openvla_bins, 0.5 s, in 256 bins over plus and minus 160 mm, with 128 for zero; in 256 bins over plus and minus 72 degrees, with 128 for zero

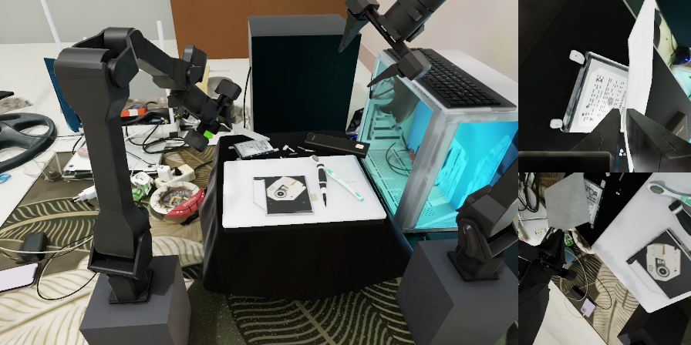R 189 -207 636, -50 50 71, 56 81 -17, 86. L -81 -116 875, 46 33 82, 53 -85 5, 3. Camera 518, -1 -80 -60

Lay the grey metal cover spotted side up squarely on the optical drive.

117 135 114 115 131 135 255 134 112 124 128 128 128 0
